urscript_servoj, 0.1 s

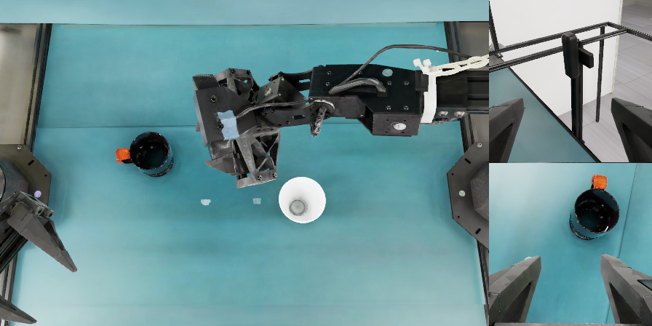R joints -8 7 7 15 33 -35, 38 58 226, -4 70 -72, 96 24 17, 41. L joints -37 -55 70 -9 -13 9, -164 235 292, -57 -82 -4, -82 57 0, 65. Camera -160 -2 810, 28 1 -96, 0 -100 -1
servoj([-0.1314, 0.1233, 0.1231, 0.2610, 0.5783, -0.6045]) # right
rq_move(95) # right
servoj([-0.6505, -0.9591, 1.2267, -0.1567, -0.2325, 0.1521]) # left
rq_move(0) # left

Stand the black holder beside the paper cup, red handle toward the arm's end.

servoj([-0.1569, 0.2223, -0.0153, 0.2930, 0.6735, -0.6545]) # right
rq_move(100) # right
servoj([-0.6514, -0.9599, 1.2251, -0.1631, -0.2371, 0.1624]) # left
